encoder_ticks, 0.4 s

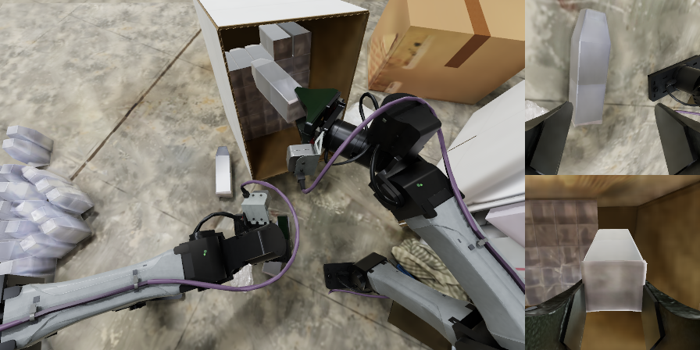R joints 25 67 66 -10 -27 -87, 341 -101 381, 60 78 -16, 20 5 98, 49. L joints -76 83 62 -32 -13 -68, 97 -53 147, 36 -51 -78, -17 -86 48, 87. Camera 54 -6 728, 37 -4 -93, -5 -100 3
2333,2807,2803,1933,1739,1055,49,1180,2995,2751,1687,1898,1276,87

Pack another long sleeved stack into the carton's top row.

2343,2873,2841,2012,1821,1045,8,1189,3166,2903,1530,1936,1376,87
